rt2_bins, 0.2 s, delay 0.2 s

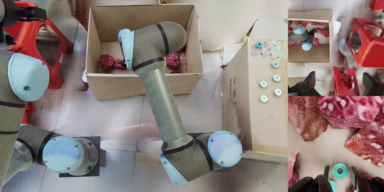R 567 58 37, -10 -5 -99, -45 89 0, 42. L 368 322 814, 48 0 -88, 0 100 -1, 87. Camera -47 4 1377, 29 -1 -96, -4 -100 0

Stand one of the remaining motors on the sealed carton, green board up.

0 128 128 126 128 128 128 134 128 128 128 128 128 128 0
